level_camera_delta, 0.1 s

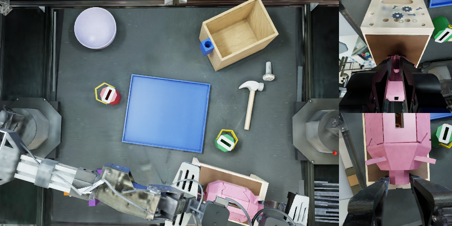R 209 672 -200, -48 87 14, 28 0 96, 28. L 55 664 -158, 48 87 -14, 27 1 96, 11. Camera 853, -3 100 7, 100 3 0

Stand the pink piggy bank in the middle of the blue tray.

R500500500500500500494 L500500500500500500489
